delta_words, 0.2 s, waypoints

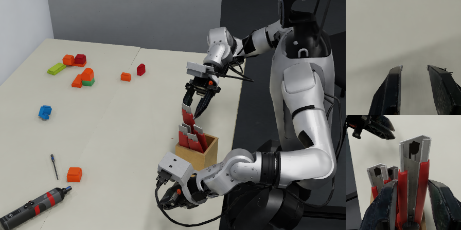R 40 639 892, -43 51 -74, -86 2 51, 26. L -20 744 709, -65 69 33, 44 -1 90, 24. Camera 819, 0 59 81, 100 0 0

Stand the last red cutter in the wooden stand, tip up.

R down 13 away 2 tipaway 0 close 17 L tipaway 0 open 1
